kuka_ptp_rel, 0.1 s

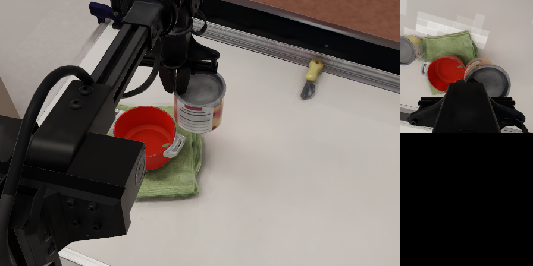R joints 8 13 -1 2 79 -7, 344 48 154, -2 1 -100, 23 -97 -1, 7. Camera -4 -115 606, 52 20 -83, 35 -94 0

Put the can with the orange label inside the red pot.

PTP_REL {A1 3.24, A2 -1.56, A3 2.92, A4 0.30, A5 -0.93, A6 3.24}
GRIP(0.0)
